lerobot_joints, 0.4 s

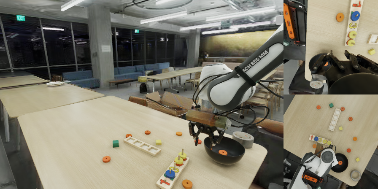R joints -6 -10 0 -149 -1 143 74, 436 -44 94, 2 0 -100, 98 18 2, 52. Camera 198 563 485, 68 -68 -26, -71 -70 -2
{"j1.pos": -5.7, "j2.pos": -9.6, "j3.pos": 0.0, "j4.pos": -149.3, "j5.pos": -0.8, "j6.pos": 142.6, "j7.pos": 74.3, "grip.pos": 61}

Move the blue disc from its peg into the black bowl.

{"j1.pos": -2.6, "j2.pos": -5.4, "j3.pos": 4.5, "j4.pos": -144.6, "j5.pos": -1.1, "j6.pos": 140.3, "j7.pos": 83.2, "grip.pos": 62}
